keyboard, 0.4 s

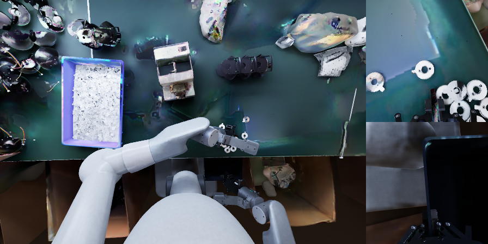R 191 793 -355, -43 90 9, -2 -11 99, 3. L 215 721 -127, 62 77 -15, -25 1 -97, 8. Camera 734, -1 100 -9, 100 1 0

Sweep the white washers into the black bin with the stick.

R> x3 L> a6 s53 e1 x8
